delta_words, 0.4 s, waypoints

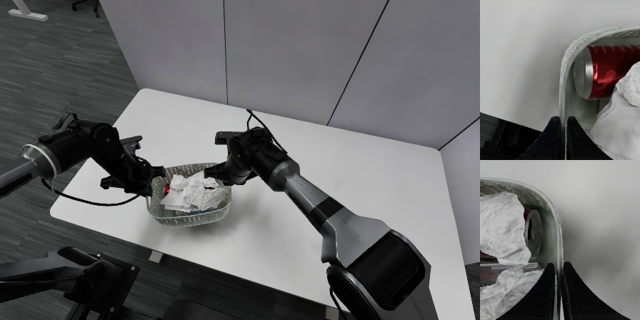R -27 554 293, -22 96 19, 97 19 15, 4. L -236 552 260, 13 99 -3, 98 -12 17, 4. Camera 703, 0 84 54, 100 0 0

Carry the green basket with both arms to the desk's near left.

R left 23 away 25 tipaway 1 cw 1 tipleft 1 close 4 L left 23 down 5 away 31 tipaway 3 cw 1 close 4
